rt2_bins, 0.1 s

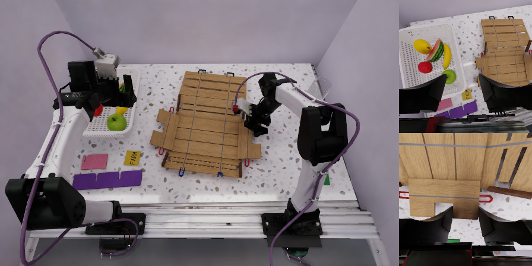R 371 -216 40, 0 36 -93, 99 -10 -4, 63. L 389 285 226, 78 -19 -60, -20 -98 6, 87. Camera -118 14 850, 50 0 -87, 0 -100 0

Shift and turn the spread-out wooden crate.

0 128 128 128 128 128 128 122 128 128 128 128 128 128 0
